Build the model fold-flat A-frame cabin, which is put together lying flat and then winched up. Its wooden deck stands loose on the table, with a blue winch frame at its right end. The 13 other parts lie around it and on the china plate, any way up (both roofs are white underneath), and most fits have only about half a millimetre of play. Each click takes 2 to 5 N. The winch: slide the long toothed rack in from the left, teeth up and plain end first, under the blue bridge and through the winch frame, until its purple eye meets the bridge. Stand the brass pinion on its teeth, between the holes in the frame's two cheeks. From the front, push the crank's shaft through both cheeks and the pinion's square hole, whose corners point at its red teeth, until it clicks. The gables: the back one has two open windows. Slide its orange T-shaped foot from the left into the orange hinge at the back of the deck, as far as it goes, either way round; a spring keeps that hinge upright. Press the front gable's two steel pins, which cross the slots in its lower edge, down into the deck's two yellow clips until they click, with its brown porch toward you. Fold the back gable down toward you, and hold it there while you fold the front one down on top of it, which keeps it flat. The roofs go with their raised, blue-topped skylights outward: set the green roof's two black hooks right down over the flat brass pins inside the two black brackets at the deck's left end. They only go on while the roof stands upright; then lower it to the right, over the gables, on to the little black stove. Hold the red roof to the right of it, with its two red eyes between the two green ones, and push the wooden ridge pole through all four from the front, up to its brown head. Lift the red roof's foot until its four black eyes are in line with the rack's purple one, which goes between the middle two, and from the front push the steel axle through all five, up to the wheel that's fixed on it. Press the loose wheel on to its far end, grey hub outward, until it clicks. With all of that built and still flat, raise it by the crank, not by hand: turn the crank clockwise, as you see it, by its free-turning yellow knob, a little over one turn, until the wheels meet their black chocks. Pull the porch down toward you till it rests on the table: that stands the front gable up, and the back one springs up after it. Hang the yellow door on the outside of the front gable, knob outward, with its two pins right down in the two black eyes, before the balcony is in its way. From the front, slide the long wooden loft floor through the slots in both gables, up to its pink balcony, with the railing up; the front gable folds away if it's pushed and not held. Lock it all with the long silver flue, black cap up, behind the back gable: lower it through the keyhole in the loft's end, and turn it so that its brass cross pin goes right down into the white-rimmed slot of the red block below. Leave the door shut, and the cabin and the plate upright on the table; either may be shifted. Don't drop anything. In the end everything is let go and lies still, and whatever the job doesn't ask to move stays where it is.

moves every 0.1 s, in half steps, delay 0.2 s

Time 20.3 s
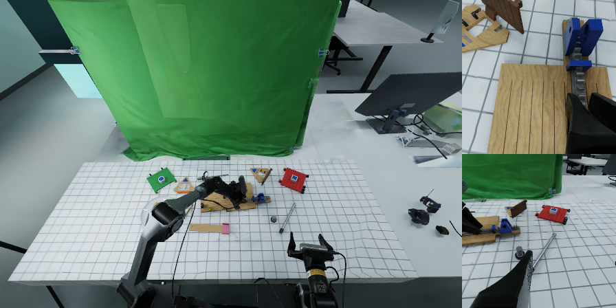C549 R570688314510531595599496491099 L513718366562578508513500401019

L455498486497504514500
L470498489498502508500
L475500492496502507500
L478500491497502505500
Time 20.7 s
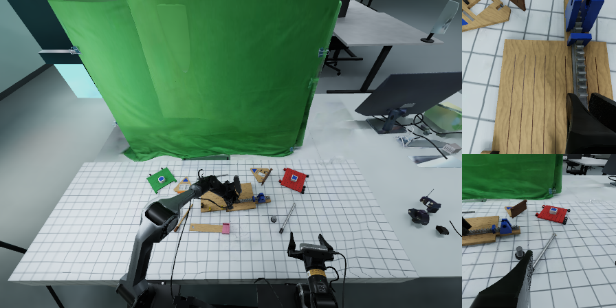C549 R570688314510531595599496491099 L505717365555583507513500401019

L476498490499502506500
L476498490499502506500
L477496493499502506500
L479496493497502505500
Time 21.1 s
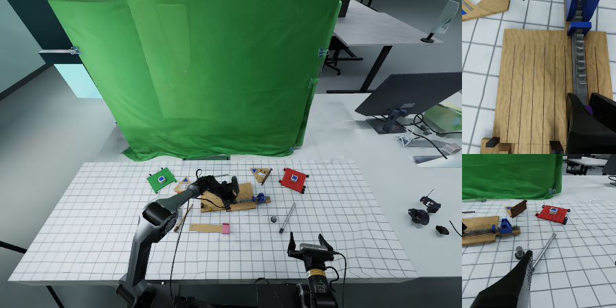C549 R570688314510531595599496491099 L502718365553584507513500401019

L481498493497502505500
L486498493
L491498491
L493498492
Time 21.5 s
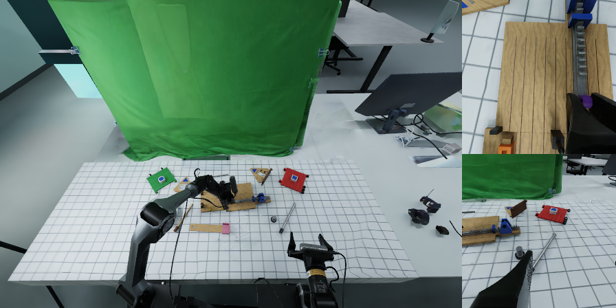C549 R570688314510531595599496491099 L499717365551586507513500401019

L495498493
L495498493
L495498493
L497500494
hold
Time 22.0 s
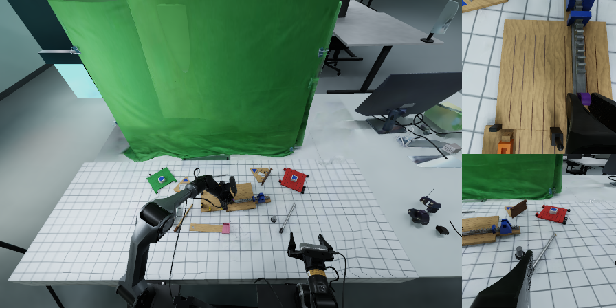C549 R570688314510531595599496491099 L499717364551586506512500401019

hold
hold
hold
L500500500500500500481
L500500500500500500481
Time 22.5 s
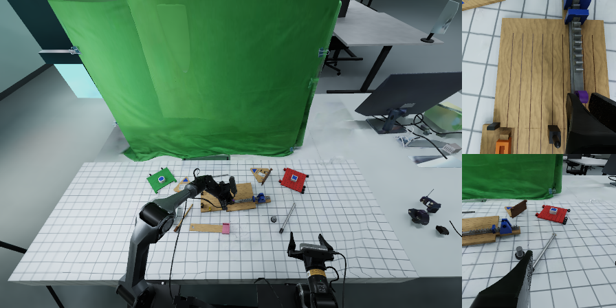C549 R570688314510531595599496491099 L498717364550586505512499401019

L500500500500500500491
L500500500500500500491
L500500500500500500491
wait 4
L517500502
L533500501
L543498504
L554500505
